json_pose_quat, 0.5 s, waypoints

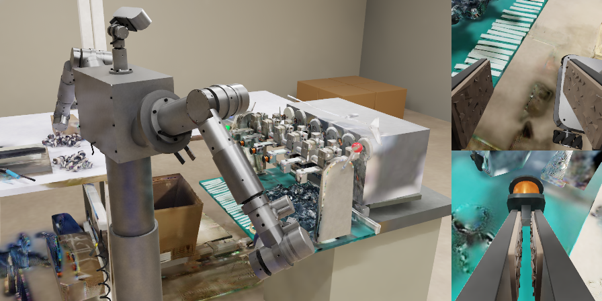R 409 -281 39, 72 26 -64, 34 -94 0, 5. L 341 291 169, 16 -75 -64, -98 -21 0, 50. Camera -563 -1214 843, 55 76 -34, 81 -59 0
{"right": {"position": [0.409, -0.281, 0.039], "rotation": [0.074, -0.892, -0.156, -0.418], "gripper": 0.005}, "left": {"position": [0.341, 0.291, 0.169], "rotation": [0.267, 0.705, -0.568, 0.330], "gripper": 0.050}}

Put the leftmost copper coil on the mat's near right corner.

{"right": {"position": [0.409, -0.280, 0.029], "rotation": [0.074, -0.892, -0.157, -0.418], "gripper": 0.000}, "left": {"position": [0.342, 0.293, 0.169], "rotation": [0.267, 0.706, -0.567, 0.330]}}
